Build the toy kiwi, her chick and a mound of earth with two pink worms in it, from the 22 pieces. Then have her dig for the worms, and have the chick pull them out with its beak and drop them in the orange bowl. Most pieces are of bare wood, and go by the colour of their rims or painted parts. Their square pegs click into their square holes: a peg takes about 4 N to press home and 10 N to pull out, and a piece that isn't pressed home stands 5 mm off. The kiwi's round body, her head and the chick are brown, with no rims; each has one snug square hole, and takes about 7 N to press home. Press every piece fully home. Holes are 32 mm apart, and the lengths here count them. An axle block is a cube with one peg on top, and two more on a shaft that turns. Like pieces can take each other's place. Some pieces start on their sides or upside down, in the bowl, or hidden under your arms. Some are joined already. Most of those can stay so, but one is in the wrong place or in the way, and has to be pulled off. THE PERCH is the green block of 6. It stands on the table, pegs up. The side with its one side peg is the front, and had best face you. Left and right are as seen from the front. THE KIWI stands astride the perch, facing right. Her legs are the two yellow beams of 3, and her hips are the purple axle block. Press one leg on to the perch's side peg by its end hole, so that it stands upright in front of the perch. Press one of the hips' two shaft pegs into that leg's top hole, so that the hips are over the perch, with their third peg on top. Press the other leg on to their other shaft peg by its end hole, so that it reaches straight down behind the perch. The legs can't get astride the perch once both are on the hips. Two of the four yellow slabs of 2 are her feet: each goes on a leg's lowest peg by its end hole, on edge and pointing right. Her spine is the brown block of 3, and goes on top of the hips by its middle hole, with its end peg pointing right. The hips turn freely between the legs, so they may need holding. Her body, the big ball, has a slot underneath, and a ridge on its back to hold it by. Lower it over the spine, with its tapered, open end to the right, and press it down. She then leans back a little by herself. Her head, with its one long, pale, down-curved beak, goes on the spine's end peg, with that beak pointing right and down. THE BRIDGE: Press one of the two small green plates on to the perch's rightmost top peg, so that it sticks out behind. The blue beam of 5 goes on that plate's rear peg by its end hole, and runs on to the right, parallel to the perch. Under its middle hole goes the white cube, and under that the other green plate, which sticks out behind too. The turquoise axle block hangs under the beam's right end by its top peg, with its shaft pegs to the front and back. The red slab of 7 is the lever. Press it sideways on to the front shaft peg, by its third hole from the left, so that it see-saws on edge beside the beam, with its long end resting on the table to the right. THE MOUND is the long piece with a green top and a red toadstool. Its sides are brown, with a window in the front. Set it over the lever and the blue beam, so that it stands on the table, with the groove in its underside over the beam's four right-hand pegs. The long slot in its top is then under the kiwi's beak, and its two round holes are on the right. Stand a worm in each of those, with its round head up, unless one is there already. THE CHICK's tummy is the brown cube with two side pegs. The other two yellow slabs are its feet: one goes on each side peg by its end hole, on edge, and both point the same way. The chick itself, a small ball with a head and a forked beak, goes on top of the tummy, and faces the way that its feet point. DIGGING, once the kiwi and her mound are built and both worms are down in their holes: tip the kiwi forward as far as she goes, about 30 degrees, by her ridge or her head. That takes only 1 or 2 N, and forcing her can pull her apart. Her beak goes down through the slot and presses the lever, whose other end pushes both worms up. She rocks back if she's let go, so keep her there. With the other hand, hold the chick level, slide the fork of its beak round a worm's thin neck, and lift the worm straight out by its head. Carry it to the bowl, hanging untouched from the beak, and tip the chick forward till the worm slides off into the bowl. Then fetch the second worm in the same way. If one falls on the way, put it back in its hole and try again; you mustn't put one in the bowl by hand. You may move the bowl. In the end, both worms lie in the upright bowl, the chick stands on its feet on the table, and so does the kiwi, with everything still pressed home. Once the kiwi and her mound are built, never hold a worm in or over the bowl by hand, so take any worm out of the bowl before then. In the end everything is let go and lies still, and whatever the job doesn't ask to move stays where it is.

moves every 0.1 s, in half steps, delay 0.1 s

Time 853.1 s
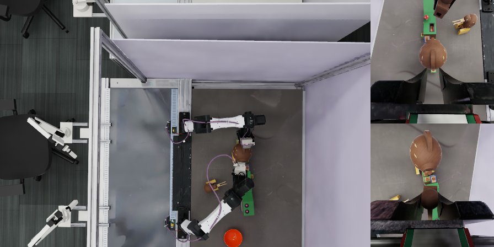C588 R570957191525578557596475492029 L573959231504553415400499494030

R511522528514504520490 L494500510508498500500
R506510524512502514490 L494498510508498500500
R506504522512502512490 L494498510508498500500
R508504520510502510490 L496498510508500500500
